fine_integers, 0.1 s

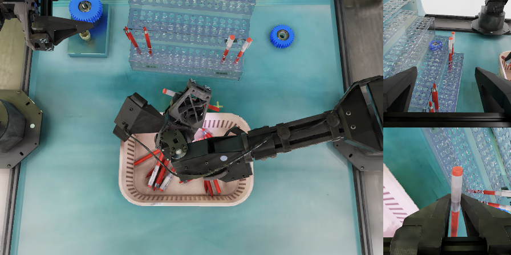R 40 16 163, 74 5 -68, 61 -47 63, 9. L 180 194 269, 9 -99 -13, -100 -10 1, 62. Camera -161 6 793, 21 -2 -98, 0 -100 2
3975,1645,16318,21953,13506,10047,857,17970,19429,26871,13838,-12420,12033,6216

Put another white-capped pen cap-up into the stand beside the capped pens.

7980,-1511,18906,23257,8289,14503,0,17961,19437,26866,13834,-12423,12030,6355
